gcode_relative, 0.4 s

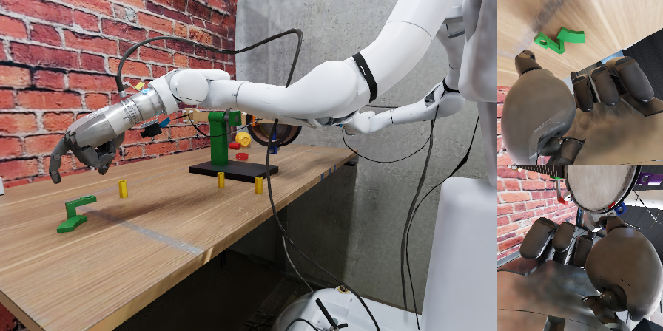R 369 -117 253, 41 86 -31, -57 -3 -82, 10, tips -59 -153 225, -58 -171 225, -30 -140 134, -6 -137 139, 10 -146 127. L 611 525 94, 26 0 -97, 2 100 1, 75, tips -71 128 219, -71 219 219, -28 153 120, -7 157 116, 12 161 110. Camera 28 820 242, 52 -83 -22, -85 -53 0

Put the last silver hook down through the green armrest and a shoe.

T1 G91 G1 X0.0 Y0.0 Z0.0 A0.0 B0.0 C0.0 S0.0
T2 G91 G1 X8.3 Y-1.2 Z-27.5 A0.0 B0.0 C0.0 S77.7
